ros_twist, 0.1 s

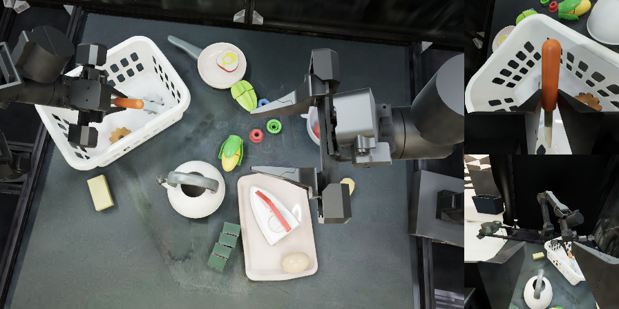R 1 -33 361, -10 98 -18, 99 11 7, 60. L 139 234 110, 25 -57 -78, -94 5 -34, 17. Camera -115 -6 712, 27 1 -96, 10 -100 2

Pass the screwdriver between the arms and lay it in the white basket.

right_twist: {linear: {x: 0.000, y: 0.000, z: 0.000}, angular: {x: 0.00, y: 0.00, z: 0.00}}
right_gripper: {position: 0.060}
left_twist: {linear: {x: 0.001, y: -0.003, z: 0.006}, angular: {x: 0.00, y: 0.00, z: 0.00}}
left_gripper: {position: 0.000}
